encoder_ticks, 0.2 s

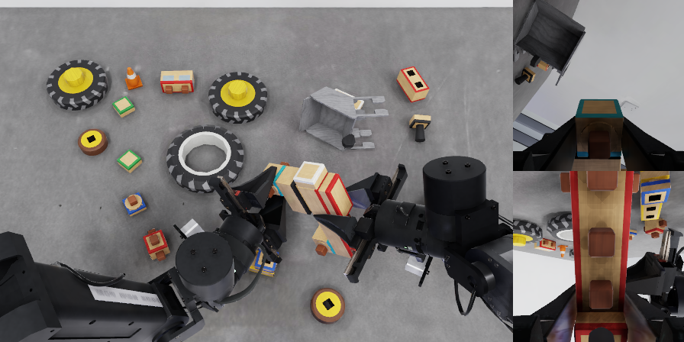R joints 21 68 36 -6 -32 157, 274 -96 154, 43 74 -51, -87 50 0, 31. L joints -56 103 34 68 -27 -121, 314 -27 161, 88 -48 -2, 27 44 86, 31. Camera -3 2 716, 51 0 -86, 1 -100 1
2292,2820,2462,1977,1679,3831,31,1407,3220,2437,2825,1740,674,31

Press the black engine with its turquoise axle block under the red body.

2293,2821,2462,1976,1680,3830,0,1417,3225,2432,2840,1754,675,0
